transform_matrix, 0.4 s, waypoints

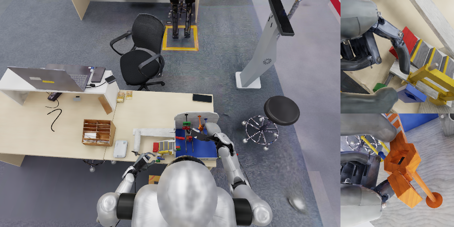R 448 -123 235, 8 33 -94, 99 6 11, 8, tips 41 133 93, 40 146 114, 15 109 55, -1 115 59, -24 114 57. L 297 177 97, 13 -94 -30, -99 -13 -3, 24, tips 41 -121 89, 43 -143 127, 17 -105 64, 1 -110 63, -23 -110 63. Camera -19 39 1316, 47 3 -88, 4 -100 -1
right matrix: -0.095 0.992 0.084 0.448 0.943 0.063 0.326 -0.123 0.319 0.110 -0.942 0.235; gripper: 0.008; thumb: 0.041 0.133 0.093; index: 0.040 0.146 0.114; middle: 0.015 0.109 0.055; ring: -0.001 0.115 0.059; little: -0.024 0.114 0.057
left matrix: 0.005 -0.991 0.130 0.297 -0.304 -0.126 -0.944 0.177 0.953 -0.035 -0.302 0.097; gripper: 0.024; thumb: 0.041 -0.121 0.089; index: 0.043 -0.143 0.127; middle: 0.017 -0.105 0.064; ring: 0.001 -0.110 0.063; little: -0.023 -0.110 0.063

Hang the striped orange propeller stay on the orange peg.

right matrix: -0.097 0.992 0.084 0.456 0.942 0.064 0.330 -0.121 0.322 0.111 -0.940 0.237; gripper: 0.000; thumb: 0.042 0.133 0.094
left matrix: 0.004 -0.991 0.130 0.296 -0.305 -0.125 -0.944 0.177 0.952 -0.036 -0.303 0.097; gripper: 0.028; index: 0.043 -0.142 0.127
